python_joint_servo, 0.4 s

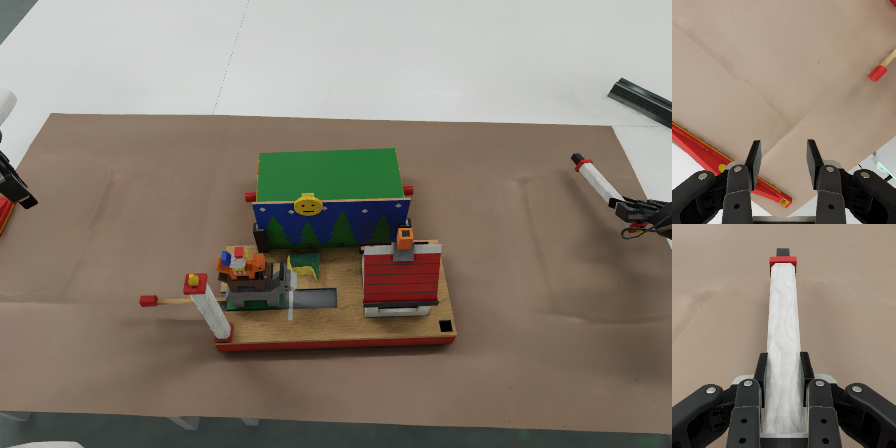R joints -15 16 -15 -126 99 139 -120, 612 -623 66, 77 28 -57, 24 -96 -14, 27. L joints 10 -20 2 -126 0 106 61, 434 532 263, 0 0 -100, -72 -70 0, 44. Camera -2 -10 827, 57 2 -82, 4 -100 0
right.servo_j([-0.257, 0.272, -0.262, -2.199, 1.724, 2.429, -2.093])
right.gripper.move(0.027)
left.servo_j([0.166, -0.358, 0.037, -2.196, 0.003, 1.855, 1.067])
left.gripper.move(0.044)

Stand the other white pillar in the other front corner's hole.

right.servo_j([-0.162, 0.058, -0.218, -2.371, 1.527, 2.658, -1.641])
right.gripper.move(0.000)
left.gripper.move(0.043)
